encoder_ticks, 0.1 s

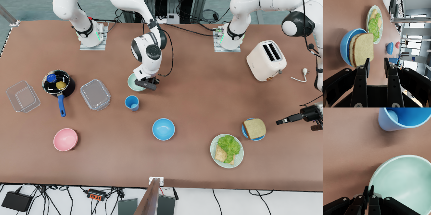R joints 91 39 -46 -104 27 122 48, 395 -66 91, -4 -16 -99, -24 -96 16, 6. L joints 21 49 18 -82 -72 84 46, 650 676 160, 24 -88 -41, 11 -39 91, 32. Camera 868 35 1036, -32 -1 -95, -2 100 0
3078,2496,1528,863,2357,3437,2592,6,2289,2607,2258,1113,1233,3008,2571,32

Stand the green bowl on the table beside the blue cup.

3031,2574,1559,998,2370,3373,2636,0,2289,2607,2258,1113,1233,3008,2571,32
